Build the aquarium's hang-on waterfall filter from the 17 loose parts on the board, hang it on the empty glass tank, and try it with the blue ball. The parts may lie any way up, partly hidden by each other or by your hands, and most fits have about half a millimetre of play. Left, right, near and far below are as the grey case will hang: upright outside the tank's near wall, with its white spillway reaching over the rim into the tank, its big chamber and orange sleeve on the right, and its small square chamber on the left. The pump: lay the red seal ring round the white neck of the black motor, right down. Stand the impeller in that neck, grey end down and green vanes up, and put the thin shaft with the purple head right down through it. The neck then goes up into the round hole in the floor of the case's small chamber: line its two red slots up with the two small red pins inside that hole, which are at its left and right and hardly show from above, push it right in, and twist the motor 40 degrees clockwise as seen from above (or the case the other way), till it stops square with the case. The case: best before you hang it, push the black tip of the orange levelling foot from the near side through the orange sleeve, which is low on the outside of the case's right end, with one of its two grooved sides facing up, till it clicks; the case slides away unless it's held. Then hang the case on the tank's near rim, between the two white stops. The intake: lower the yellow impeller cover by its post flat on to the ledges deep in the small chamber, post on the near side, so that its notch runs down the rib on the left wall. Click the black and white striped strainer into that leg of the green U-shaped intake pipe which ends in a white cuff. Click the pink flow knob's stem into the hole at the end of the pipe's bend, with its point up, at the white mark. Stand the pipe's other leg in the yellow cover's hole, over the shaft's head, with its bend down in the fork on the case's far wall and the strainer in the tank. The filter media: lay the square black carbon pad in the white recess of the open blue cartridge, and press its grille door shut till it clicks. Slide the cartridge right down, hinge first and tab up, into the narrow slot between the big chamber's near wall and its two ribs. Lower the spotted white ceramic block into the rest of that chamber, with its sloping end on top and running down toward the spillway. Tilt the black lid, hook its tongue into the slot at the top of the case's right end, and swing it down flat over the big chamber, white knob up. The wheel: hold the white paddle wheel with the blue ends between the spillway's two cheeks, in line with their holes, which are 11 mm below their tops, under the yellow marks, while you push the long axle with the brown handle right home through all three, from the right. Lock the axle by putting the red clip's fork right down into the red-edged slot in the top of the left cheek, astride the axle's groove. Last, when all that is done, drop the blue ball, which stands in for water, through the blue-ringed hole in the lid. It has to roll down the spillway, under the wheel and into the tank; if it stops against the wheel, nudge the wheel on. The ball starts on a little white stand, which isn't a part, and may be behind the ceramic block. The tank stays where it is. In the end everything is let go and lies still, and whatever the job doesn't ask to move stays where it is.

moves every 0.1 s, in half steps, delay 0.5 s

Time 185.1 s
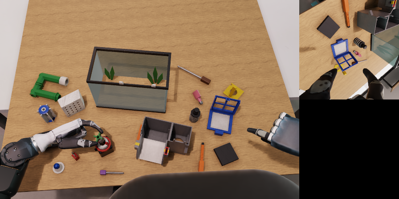C562 R569667315462580546419447524045e642622245 L463691320594520473529496596026e401677249

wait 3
L500490502
L500482502
L500482502
L500484502
L502486502
L504486502
L504486502
L502486502
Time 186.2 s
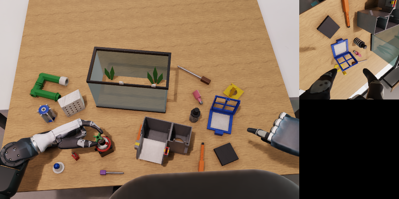C562 R569667315462580546419447524045e642622245 L463691320594520473529497596026e400676248

L502486502
L502486502
L502486504
L502486504
L504486502
L504486502
L502486504
L502486504
L504486504
L504486504
L504486502
L502486502
L502486504
L502486504
L504486502
L504486502
L504486504
L502486504
L502486502
L506484502496500504490
L508482500487500511490
L508486498483502519490
L506488500481502523490
L504484504491502513490
L504482504
L504486504
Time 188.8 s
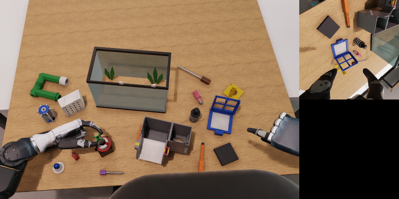C562 R569667315462580546419447524045e642622245 L463691319593522472528505596026e399674249

L504488504
L504486504
L504486504
L504488504
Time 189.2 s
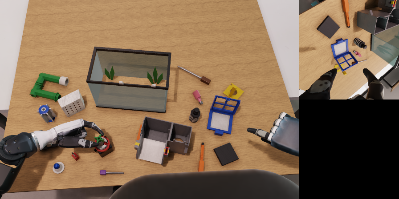C562 R569667315462580546419447524045e642622245 L464692319591528469527517595026e396670250

L504488504
L504486504
L504486504
L504488504
L504486504
L504486504
L504486504
L504488504
L504488504
L502490504
L502490504
L502490504
L502490504
L502490504
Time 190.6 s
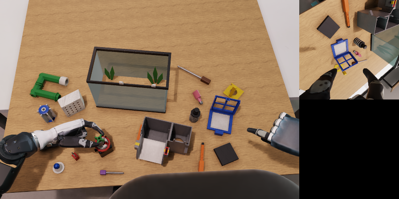C562 R569667315462580546419447524045e642622245 L464691318590529468528517595026e396670250

L502492502
L502496500
hold
hold
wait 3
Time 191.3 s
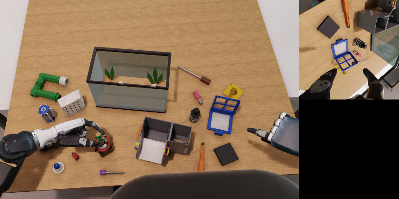C562 R569667315462580546419447524045e642622245 L464691319590529468528516595026e396670251

hold
hold
L500500500504500492490
L500502500507500486490
L500506498503500488490
L502506496
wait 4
